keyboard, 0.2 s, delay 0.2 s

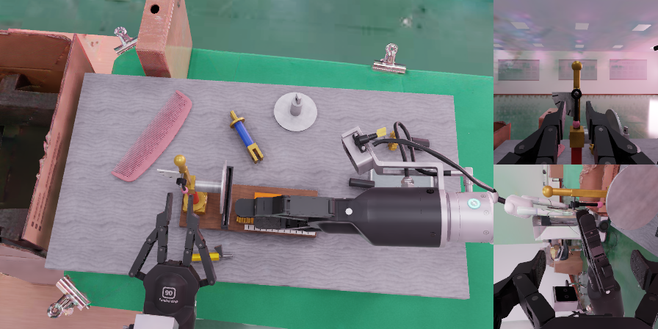R -2 629 155, -97 24 7, 25 97 6, 90. L -92 651 179, 9 -34 93, 100 0 -10, 24. Camera 990, 0 94 34, 100 0 0

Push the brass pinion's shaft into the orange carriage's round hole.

R> d14 f6 w7 i3 q1 l4 L> a28 r1 w5
